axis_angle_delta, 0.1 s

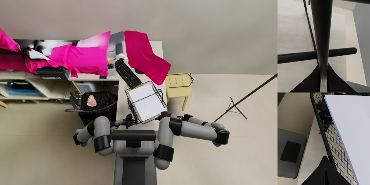R 250 -167 206, 6 80 -60, 95 14 28, 0. L 273 -2 48, 9 -92 -37, -96 -18 20, 8. Camera -143 -11 1314, 50 -1 -87, 1 -100 1

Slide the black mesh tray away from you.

right position: 0.1 0.0 0.1; rotation: -0.85 -0.52 0.06 0.6
left position: 0.0 0.0 0.0; gripper: 4.7
